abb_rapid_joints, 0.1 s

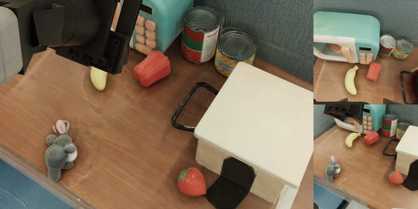R joints 21 72 50 -22 11 10, 319 96 141, 73 8 -68, 11 -99 1, 64. Camera 28 -185 597, 47 31 -83, 55 -84 0
MoveAbsJ [21.0,71.7,50.0,-22.1,10.9,9.5], vmax, fine, tool0;
g_MoveTo 63.7;

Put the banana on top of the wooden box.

MoveAbsJ [29.5,79.9,42.2,-7.0,18.3,17.1], vmax, fine, tool0;
g_MoveTo 63.9;
